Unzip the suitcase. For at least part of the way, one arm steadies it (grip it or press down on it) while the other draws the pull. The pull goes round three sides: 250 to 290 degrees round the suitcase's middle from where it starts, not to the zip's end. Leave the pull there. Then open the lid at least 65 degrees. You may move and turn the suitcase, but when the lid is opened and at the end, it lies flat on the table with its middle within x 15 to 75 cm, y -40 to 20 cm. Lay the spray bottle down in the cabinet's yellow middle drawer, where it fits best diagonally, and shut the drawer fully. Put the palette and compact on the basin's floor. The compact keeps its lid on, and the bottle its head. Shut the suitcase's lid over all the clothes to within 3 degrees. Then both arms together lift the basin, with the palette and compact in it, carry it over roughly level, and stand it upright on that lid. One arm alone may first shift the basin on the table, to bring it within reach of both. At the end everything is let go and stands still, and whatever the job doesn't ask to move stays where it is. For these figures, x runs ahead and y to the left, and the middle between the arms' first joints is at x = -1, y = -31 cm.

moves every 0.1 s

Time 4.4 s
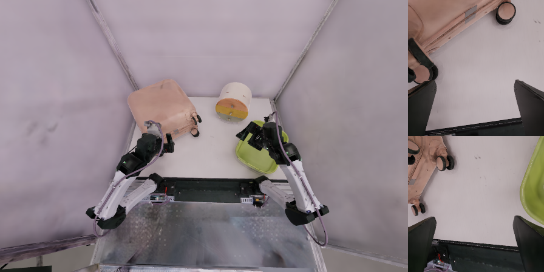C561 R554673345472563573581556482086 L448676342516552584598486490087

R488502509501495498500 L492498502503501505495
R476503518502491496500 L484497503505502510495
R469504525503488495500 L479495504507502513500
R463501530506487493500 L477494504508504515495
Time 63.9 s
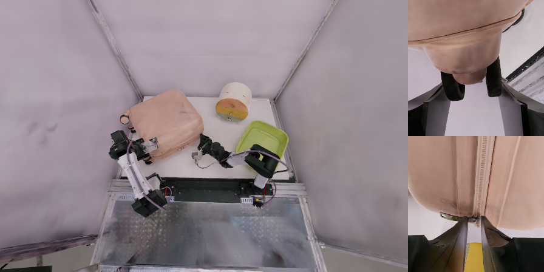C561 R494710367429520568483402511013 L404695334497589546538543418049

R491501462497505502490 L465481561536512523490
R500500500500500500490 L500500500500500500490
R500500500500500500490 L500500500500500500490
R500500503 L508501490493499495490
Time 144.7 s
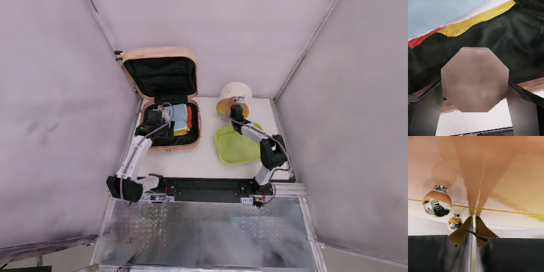C561 R555705414517538591598499482000 L445693366512578562598499482066

R492493478 L531497501498508500490
R490491467 L543495502497512499490
R500487458499497502514 L545497502496512499490
R512486455497495503509 L542499501496510500490
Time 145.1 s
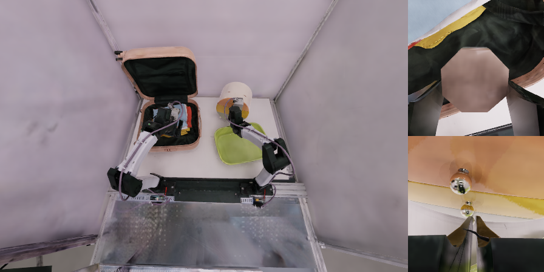C561 R552699408514535593599500485006 L459691367521579558595498469066

R523488455493493504508 L542500500495510500490
R530496456490491505510 L543501499496510500490
R533507457487490506512 L542501501496510500490
R533517456485488506509 L541502501497510499490
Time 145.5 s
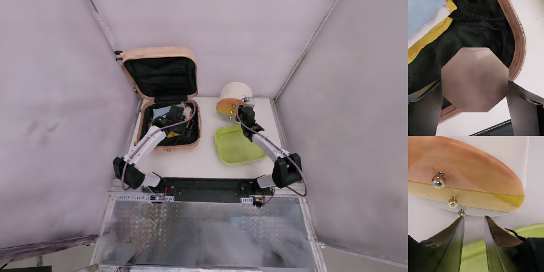C561 R562688400507533594599508489020 L474691368529580552590497456066

R533524459485488507517 L542502502497510499490
R532527461486487508516 L543503501498510499490
R532528464487488508512 L545503502498511498490
R531530467488488508519 L547503502499511498490
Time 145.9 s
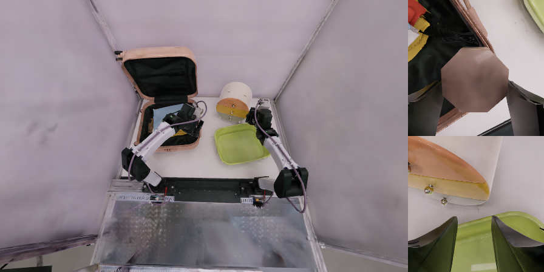C561 R576687393501537593599515493039 L487693368534582547584496446066

R529531469490488508518 L547503504500512497490
R527532470492487508513 L548503504501512496490
R525535469494487506511 L549503504501513496490
R522535468497486505510 L550503504502514496490
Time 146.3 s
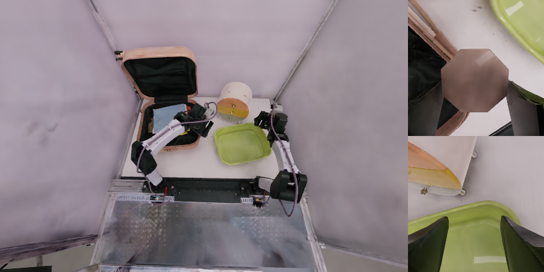C561 R591692387495540592598520496060 L501695369540582542578494437066

R519533469499485504507 L551503505503515496490
R516531469503484503500 L550505504503516496490
R513529469506484501500 L549507504504516496490
R510530467507483501500 L549507504504516496490
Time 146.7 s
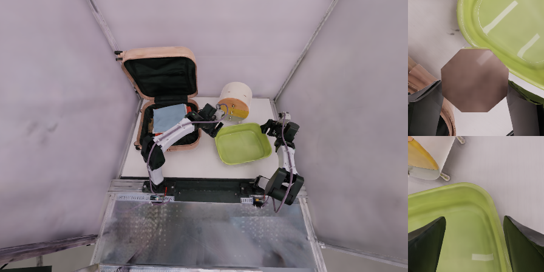C561 R602700379489537592598521503064 L516697370546580537569494428066

R509528466509485502500 L549509503505516497490
R510525466511487502500 L549510503505517497490
R509526466511488503500 L549512503505517497490
R498520475508489503500 L546516503505517497490
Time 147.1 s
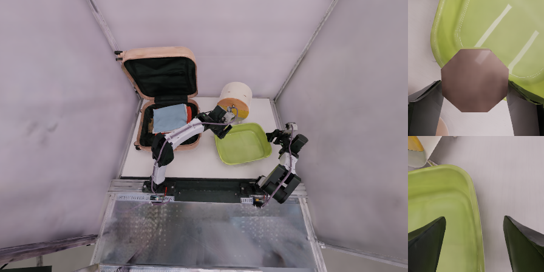C561 R612706370486528595598520509064 L531702371552579533558496418066

R489513485505489503500 L545519503504516498490
R481509492502490504500 L543521503504516498490
R481510493500492505500 L540525503503515499490
R483514492498494506500 L536529502502514499490
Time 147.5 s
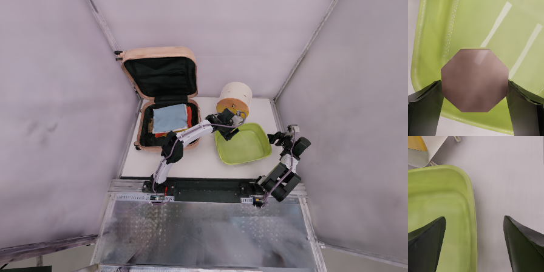C561 R612705370482523596598517514064 L543711372555579528547498412066

R484516491497495506500 L533532501501514500490
R485517491496496506500 L526536501500511499490
R485518491496496507500 L519536500501508498490
R485518491496496507500 L513532499501505498490
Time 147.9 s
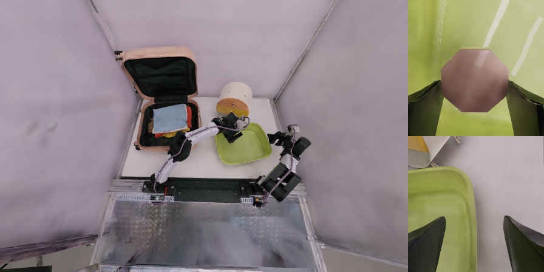C561 R612704370481522596598516515064 L549722373556579523540498409066

R485518491496496507500 L509529499501504498490
R485519490495496507500 L508529499500504498490
R485519490495496507500 L506529499500503499490
R485519490495496507500 L504528498499503500490
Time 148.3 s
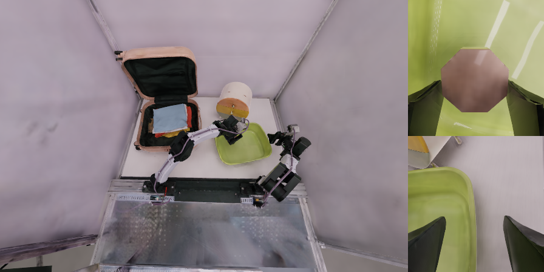C561 R612704370481522596598515516064 L552728373557578524540499408066

R484519490495496508500 L503524497499503500490
R484519490495497508500 L502520497499503500490
R484519490495497508500 L501519496499503500490
R485519490495497508500 L500519495499503500490
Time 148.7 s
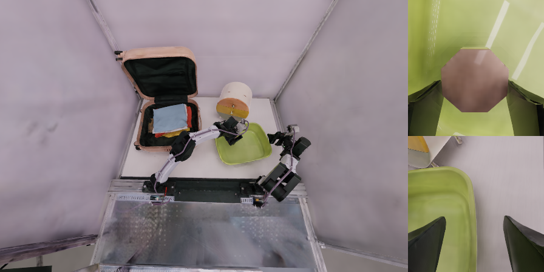C561 R612704370481522596598515516064 L552731374558578524540499408066

R485519490495497508500 L500521495499503500490
R485519491495497508500 L499521494499503500490
R485518491495497508500 L499517495499503500490
R485519490495497508500 L499513495499503500490
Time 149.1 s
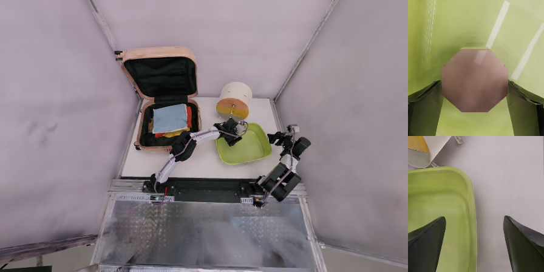C561 R612704370481522596598515516064 L552734374558578524540499408066

R485519490495497508500 L500510495499503500490
R485519490495497508500 L500510495499503501490
R485519490495497508500 L499510495498503501490
R485519490495497508500 L499510495498503501490
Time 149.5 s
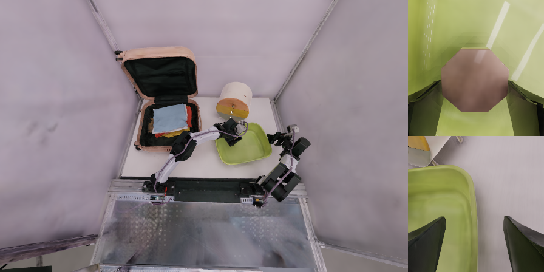C561 R611706369480522595597517516064 L553734374558578524539499408066

R487516492495497507500 L498509495499503501490
R491509495497498505500 L499508495499503501490
R494505497497499504500 L499507495499503501490
R496504497498499503500 L499507495499503500490
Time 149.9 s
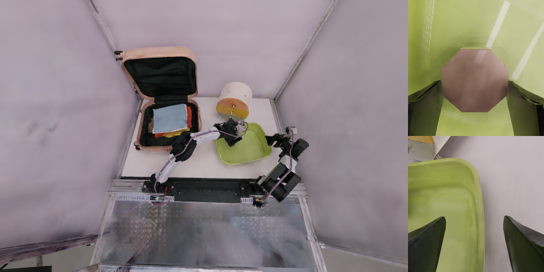C561 R610708368478523595597519518064 L553735374558578524539499408066

R496504497498499503500 L499508495499503501490
R496504497498499503500 L498507496499503501490
R496504498498499503500 L498507496499503501490
R496505498497500503500 L498508496499503501490
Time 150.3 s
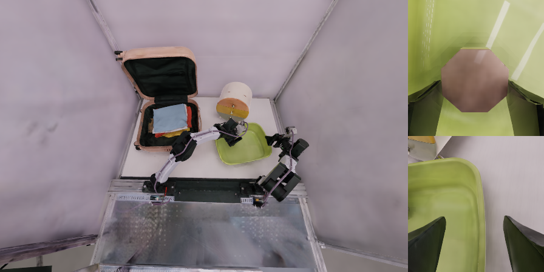C561 R609708368477523595596520518064 L553735374558578524539499408066

R497504498498500503500 L499507495499503500490
R498504498498500502500 L499508495499503501490
R498504498498500502500 L499508495499503501490
R498503498 L498507496
R498503498498500502500 L498507496
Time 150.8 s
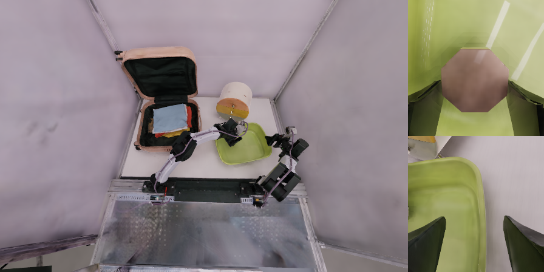C561 R609708368477523595596520518064 L553735374558578524539499408066

R498503498 L498507496
R498503498 L498508495
R498503499 L498508496
R498502499 L498508496
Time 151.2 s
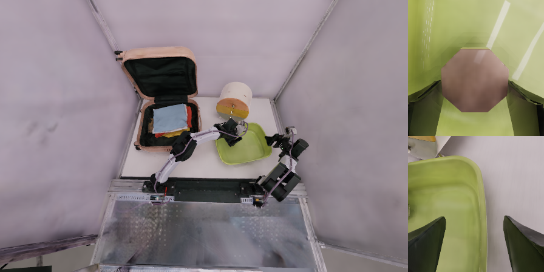C561 R609708368477524594596521518064 L553735374558578524539499408066

R498502499 L498507495
R499502499 L498507496
R499502499 L499510495
R499502499 L498512495
R499502499 L499515495
R499502499 L498517495
R499502499 L499515495
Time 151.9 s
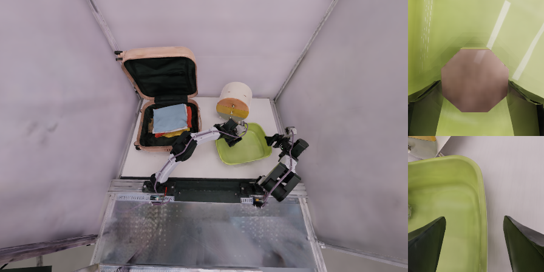C561 R609709368477524594596521518064 L553736374558578524539499408066

L498513495
L499510496498502500517
L499509495498502500517
L498491496498502500515
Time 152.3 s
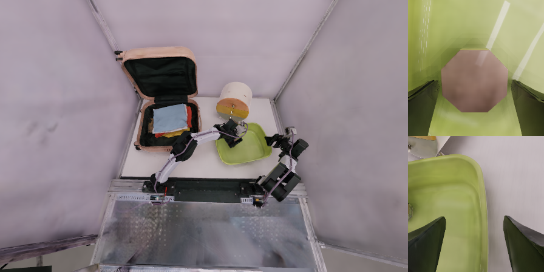C561 R609709368477525594596522518064 L553736374559578524538499408081

L496474496
L488454494
L481435493
L467426495498497499500
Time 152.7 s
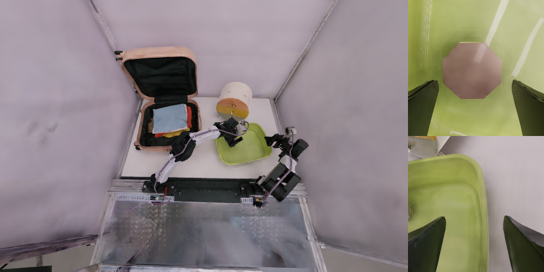C561 R609709367477525594596522518064 L551730372557579521538498408082

L471435496499497499500
L464433502498492498500
L451444510495487500500
L436451514492482502500
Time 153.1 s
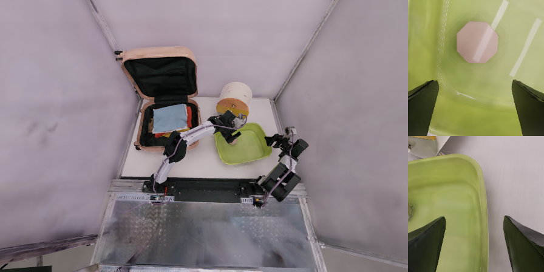C561 R609709367477525594596522518064 L543714372556579524543497410082

L432458516492480503486
L436464515493481503486
L441472511494483504490
L456485504495487505500
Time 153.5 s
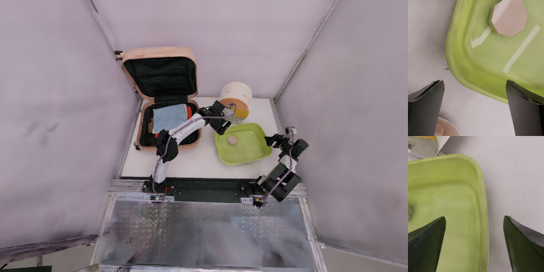C561 R609709367477525594596522518064 L527704379551581529558493418068

L455490505495487506488
L452491508495487506488
L445488512495485506491
L452487511497487505500
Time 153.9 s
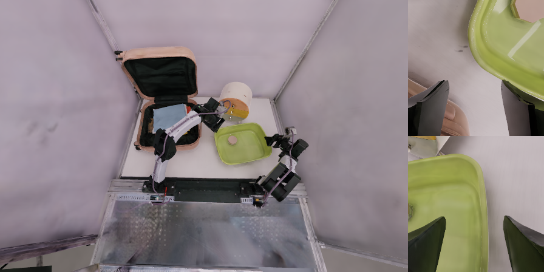C561 R609709367477525594596522518064 L517704382544585530566492425057

L451486510498487505489
L452487509498488505488
L447488510497486505492
L454489509498488505500
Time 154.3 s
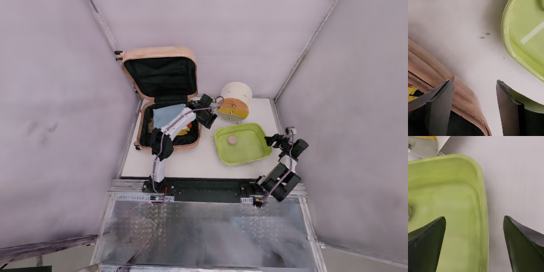C561 R609709367477525594596522518064 L505704387537587532574494433046

L452490509498487505489
L452490508498488505489
L447490509498487505492
L454489507498489504500
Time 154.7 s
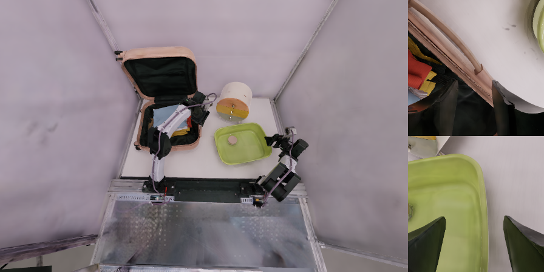C561 R609709367477525594596522518064 L494704392530589533581495441036

L452489507499489504489
L453489505499489504489
L449489507499488505492
L455489504499490504500
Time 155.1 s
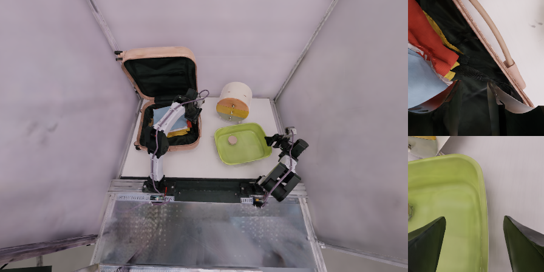C561 R609709367477525594596522518064 L483704396524591535586496450025

L453489504499490504488
L452489504499490504488
L447489506500489504492
L456488504500491504500
